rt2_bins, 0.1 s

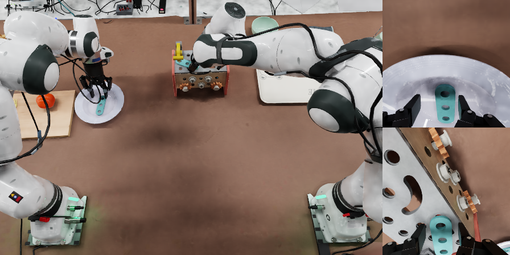R 537 3 170, 16 36 -92, -91 42 1, 52. L 481 436 33, -41 6 -91, -7 -100 -4, 57. Camera -188 -2 1049, 44 2 -90, -1 -100 -2

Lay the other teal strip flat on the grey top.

0 128 128 128 128 128 128 107 127 128 126 128 128 128 89
